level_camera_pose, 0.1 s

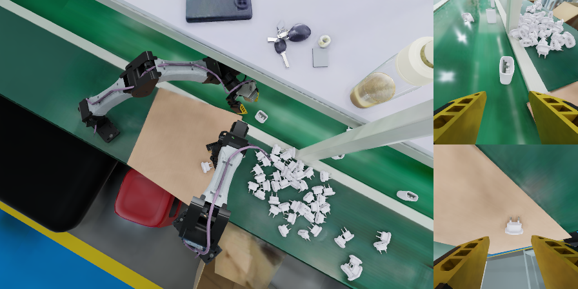R -5 896 79, -31 95 -7, 34 5 -94, 65. L 140 918 305, 64 52 -56, -62 -7 -78, 64. Camera 967, 0 99 15, 100 0 0
R499724270469595493534505406065 L535729326564552444438493422064

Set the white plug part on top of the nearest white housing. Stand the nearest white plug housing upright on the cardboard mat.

R498723266468594488533499406064 L536727327567548443436498423064
